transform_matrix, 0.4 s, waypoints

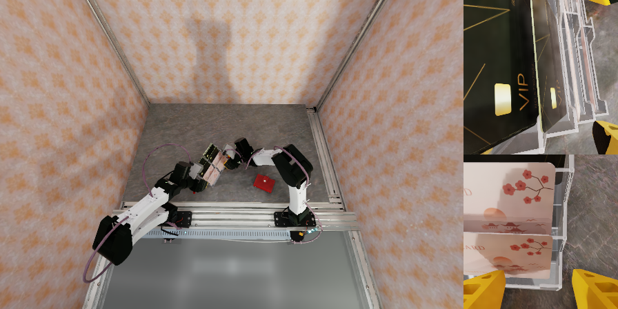R 325 31 22, 25 64 -72, 91 -40 -4, 52. L 191 181 57, 46 -39 -80, -51 -85 12, 76. Camera -156 4 953, 49 0 -87, 1 -100 0
right matrix: 0.314 0.915 0.254 0.325 0.653 -0.402 0.641 0.031 0.689 -0.035 -0.724 0.022; gripper: 0.052
left matrix: 0.729 -0.510 0.457 0.191 -0.353 -0.852 -0.387 0.181 0.587 0.121 -0.801 0.057; gripper: 0.076

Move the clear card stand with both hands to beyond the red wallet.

right matrix: 0.326 0.896 0.302 0.334 0.631 -0.444 0.636 0.032 0.704 -0.016 -0.710 0.025; gripper: 0.051
left matrix: 0.709 -0.514 0.484 0.200 -0.345 -0.850 -0.397 0.179 0.615 0.114 -0.780 0.062; gripper: 0.075
